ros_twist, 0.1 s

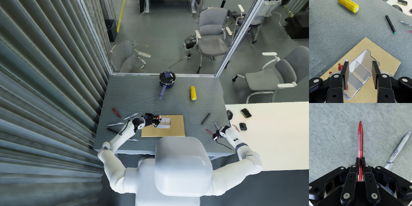R 348 -429 40, 13 4 -99, 73 -68 6, 9. L 428 44 207, 43 -68 -60, -75 -64 18, 38. Camera 2 47 1259, 47 3 -88, 3 -100 -2

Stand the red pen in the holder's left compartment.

right_twist: {linear: {x: -0.003, y: 0.105, z: 0.086}, angular: {x: 0.39, y: -0.29, z: 0.00}}
right_gripper: {position: 0.000}
left_twist: {linear: {x: -0.025, y: -0.071, z: 0.034}, angular: {x: -0.21, y: 0.10, z: 0.00}}
left_gripper: {position: 0.038}
